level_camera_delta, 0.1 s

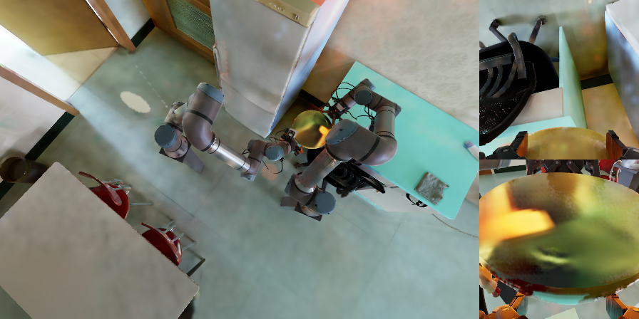R 491 1266 476, -57 71 -41, -58 0 81, 87. L 338 1267 363, 57 71 41, -58 0 82, 88. Camera 1366, 0 98 20, 100 0 0

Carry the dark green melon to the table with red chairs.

R479498489499499501501 L484497490500498499500
